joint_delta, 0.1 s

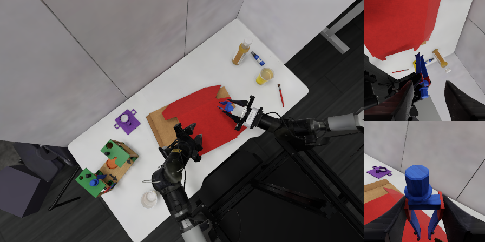R joints 52 82 -33 45 -41 -49, 320 -73 249, 89 41 -19, 44 -85 27, 43. L joints -13 84 -76 -46 64 -73, 318 102 311, 25 -72 -65, 90 -7 43, 41. Camera 280 197 948, 15 -13 -98, -62 -78 1

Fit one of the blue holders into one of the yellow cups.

R463466538544480504457 L525519482571496526501
